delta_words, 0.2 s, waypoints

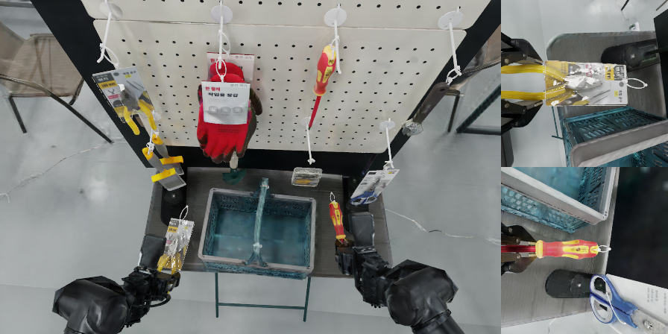R 242 930 229, -7 83 56, 99 0 12, 9. L -235 967 158, 8 92 38, 98 0 -21, 52. Camera 1060, 0 90 45, 100 1 0

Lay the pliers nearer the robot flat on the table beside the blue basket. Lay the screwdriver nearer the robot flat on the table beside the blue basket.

R left 4 down 61 away 12 tipnear 1 close 9 L right 5 down 42 away 38 tipnear 7 cw 1 tipleft 1 close 17
